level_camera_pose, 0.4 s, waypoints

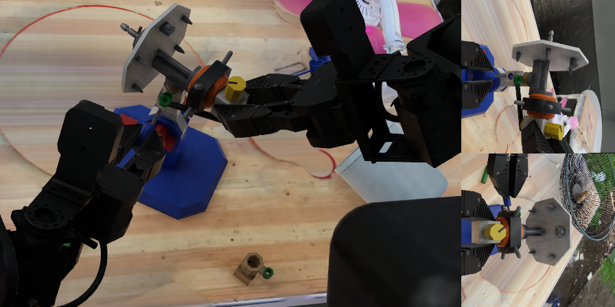R 136 622 447, -57 72 39, 57 0 82, 30. L 34 674 417, 30 51 81, 94 0 -35, 14. Camera 850, 18 84 51, 98 -21 0
R534655362443572539557500582030 L508668354530551581594500465014

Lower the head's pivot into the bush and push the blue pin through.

R534656362443573539557500582018 L509668355531550581593501464000
